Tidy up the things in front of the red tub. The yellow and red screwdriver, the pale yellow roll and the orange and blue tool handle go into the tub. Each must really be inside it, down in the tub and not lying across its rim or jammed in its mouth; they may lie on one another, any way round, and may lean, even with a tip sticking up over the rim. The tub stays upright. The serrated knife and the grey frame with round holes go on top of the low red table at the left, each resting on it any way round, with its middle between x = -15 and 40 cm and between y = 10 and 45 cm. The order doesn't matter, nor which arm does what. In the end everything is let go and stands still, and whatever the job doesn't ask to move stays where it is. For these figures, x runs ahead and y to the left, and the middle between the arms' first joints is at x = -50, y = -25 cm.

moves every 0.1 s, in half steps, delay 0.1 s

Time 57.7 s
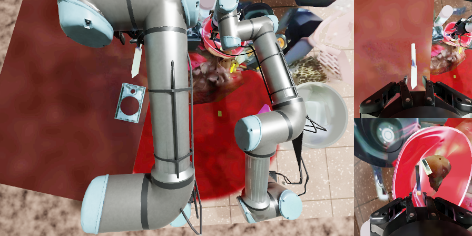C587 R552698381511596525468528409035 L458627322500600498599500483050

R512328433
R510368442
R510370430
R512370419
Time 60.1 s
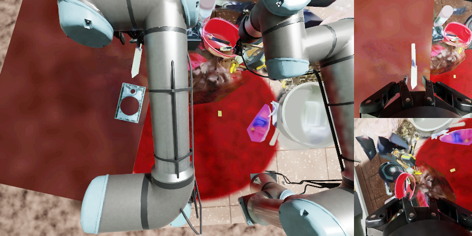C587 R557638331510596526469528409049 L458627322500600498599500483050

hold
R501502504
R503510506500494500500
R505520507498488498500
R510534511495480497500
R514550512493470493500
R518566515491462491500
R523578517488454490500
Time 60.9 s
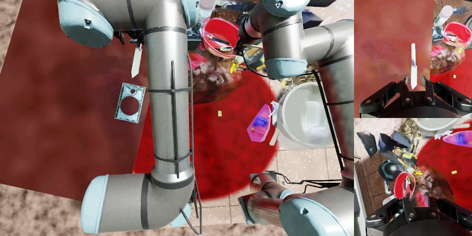C587 R558641332510596525476527407049 L458627322500600498599500483050

R527590518488448490500
R531600518486440488500
R535610517486434488500
R537618515484430488500
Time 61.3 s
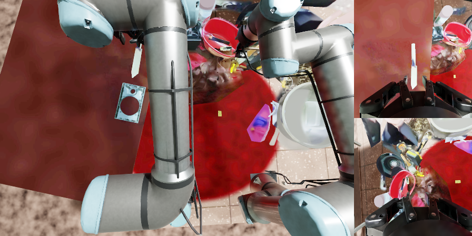C587 R561653334509597522501522403049 L458627322500600498599500483050

R540624512484426488500
R542628508484422488500
R543630506484420488500
R545630502484418488500
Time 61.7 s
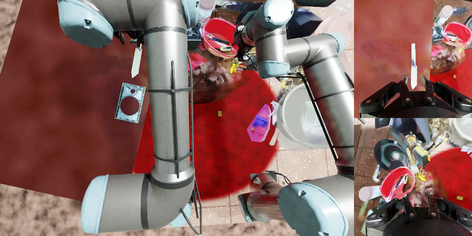C587 R566667336508598519532515407049 L458627322500600498599500483050

R544630498484418490500
R546628495485420492500
R545626491485420492500
R543622488487424494500
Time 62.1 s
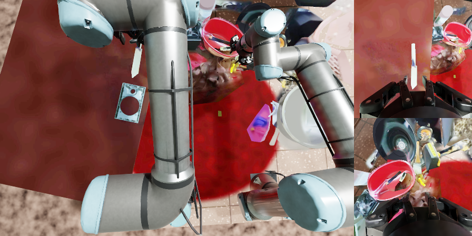C587 R570680336506599515559509420049 L458627322500600498599500483050

R540616486487426496500
R538608484489430496500
R536598483490436497500
R534588481490442497500
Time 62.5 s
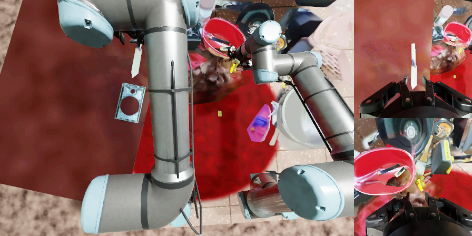C587 R576695334504599511583503444049 L458627322500600498599500483050

R530578482492448497500
R524566484494456499500
R520554487494464499500
R515540490496474501500
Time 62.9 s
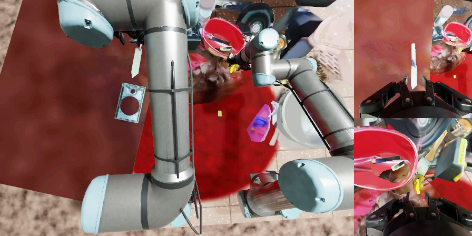C587 R579704332503600509593500462049 L458627322500600498599500483050

R509528493498484500500
R505518495498492500500
R504510497
R502508498
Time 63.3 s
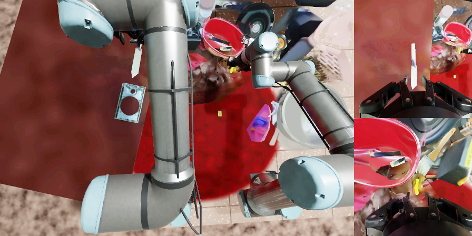C587 R580707331503600508595500468049 L458627322500600498599500483050

R502506498
R502504498
hold
hold
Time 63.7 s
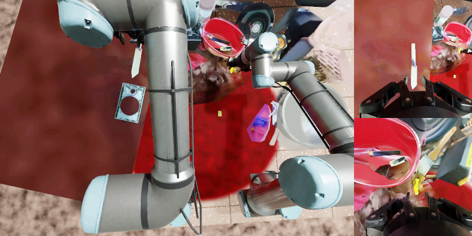C587 R580707331503600508595500469049 L458627322500600498599500483050

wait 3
R498510502
R498522502
R501534504
R501540504
R501544504
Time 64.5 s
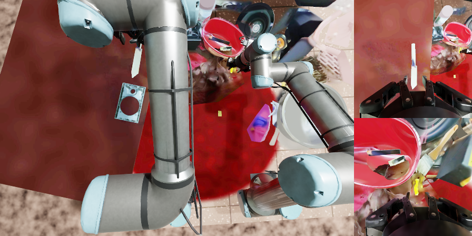C587 R580709331502600508595500469049 L458627322500600498599500483050

R501546504
R501548504
R501548504
R500540502
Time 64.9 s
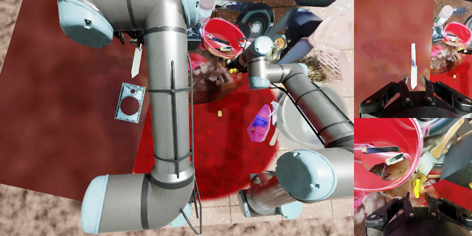C587 R580715332502600508595500469049 L458627322500600498599500483050

R500532502
R500522502500500500460
R500512500500500500460
R500506500500500500460
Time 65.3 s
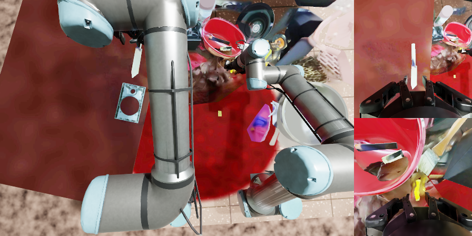C587 R580719332502600508595500469049 L458627322500600498599500483050

hold
R500502500500500500461
R500502500500500500473
R505492495500500500473
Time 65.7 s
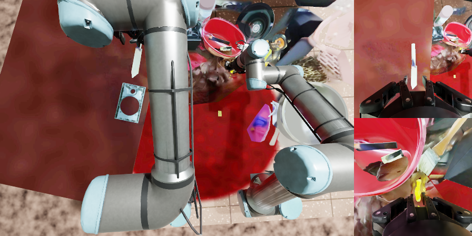C587 R580719332502600508595500469027 L458627322500600498599500483050

R508484489500500500473
R511460466
R512438444
R508436446
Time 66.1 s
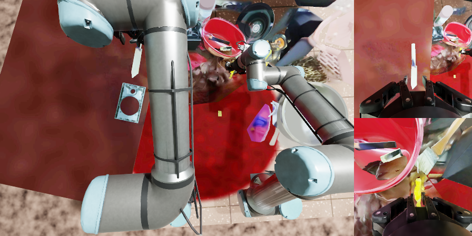C587 R581717330502600508595500468027 L458627322500600498599500483050

R503446451
R501462467
R499476480
R501484490
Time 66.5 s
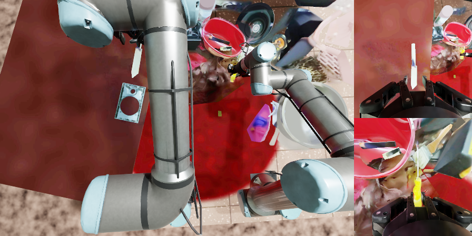C587 R582712324502600508595500468027 L458627322500600498599500483050

R499490496
R500492498
R500494500
hold
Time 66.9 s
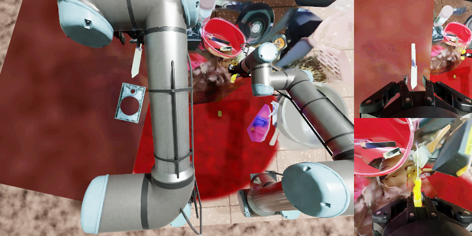C587 R582711324502600508595500468027 L458627322500600498599500483050

hold
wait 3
R506478483
R513456468
R515426467
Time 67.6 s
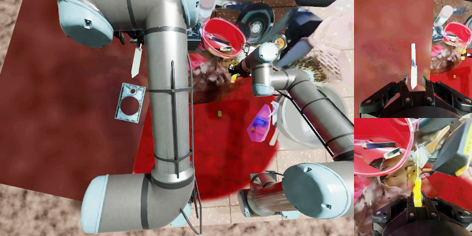C587 R582709323502600508595500469027 L458627322500600498599500483050

R516406473
R500392516
R486386557
R472384599498490498490
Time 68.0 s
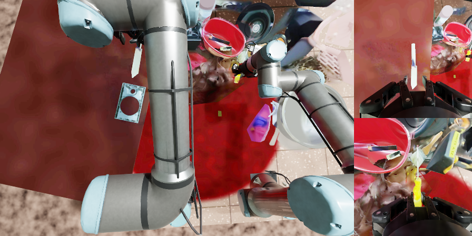C587 R583698322503600508595500469027 L458627322500600498599500483050

R460388627495480495490
R457400634493470491490
R457406636490462489490
R464424614490460489490
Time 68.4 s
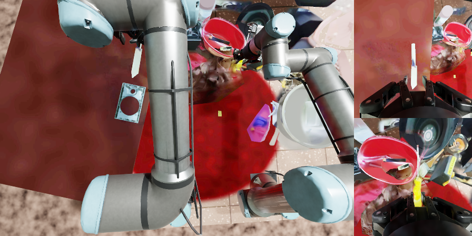C587 R579684337504600507597497477027 L458627322500600498599500483050

R469440593490460489490
R476460572490458489490
R482476559490458489490
R487494550490456489490
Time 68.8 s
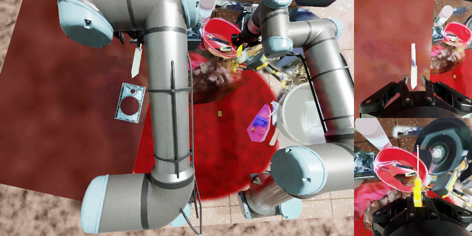C587 R575677348508600504600493494027 L458627322500600498599500483050

R490510544488454488490
R493524537488452488490
R494534531488450486490
R498540527488448486490
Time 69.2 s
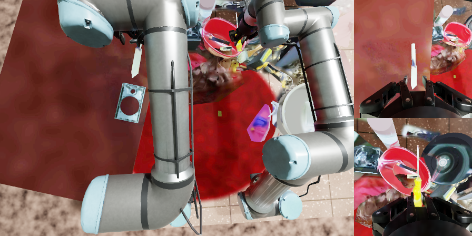C587 R574677353512599501598488514027 L458627322500600498599500483050

R499544522488448486490
R499548520488446486490
R501550518488446486490
R501550518488446486490
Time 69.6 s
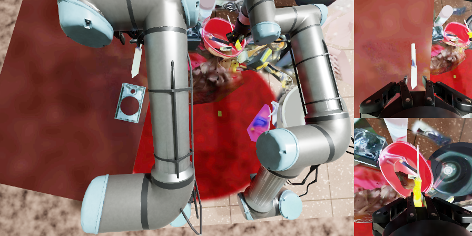C587 R574682356517598500593484533027 L458627322500600498599500483050

R501550518488448486490
R501550518488448488490
R501550518488448488490
R501550518488450488490
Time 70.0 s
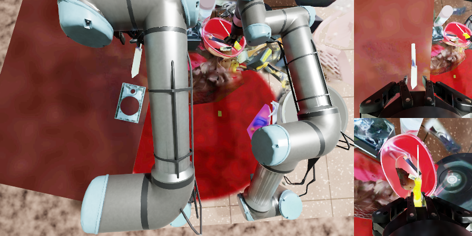C587 R574687358523597500582481553027 L458627322500600498599500483050

R503550518488450488490
R503550518488452488490
R503550518488454488490
R505550518490456487490
